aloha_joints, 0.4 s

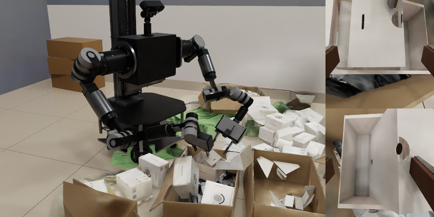R joints 138 -91 -109 -65 48 105 -64, 547 -98 212, -13 52 -84, 99 10 -10, 66. L joints -129 -108 129 -61 -48 84 35, 597 -20 218, -21 -60 -77, -95 -7 32, 73. Torso joints 40. Base. Camera 1301 -1250 947, -62 70 -34, 75 66 0
[-2.251, -1.881, 2.254, -1.062, -0.843, 1.468, 0.603, 0.98, 2.407, -1.585, -1.906, -1.143, 0.843, 1.836, -1.116, 0.90, 0.040, 0.000, 0.000, 0.000]

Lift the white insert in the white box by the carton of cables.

[-2.288, -1.885, 2.329, -0.938, -0.928, 1.370, 0.628, 1.00, 2.407, -1.585, -1.906, -1.143, 0.843, 1.836, -1.116, 0.90, 0.040, 0.000, 0.000, -0.001]
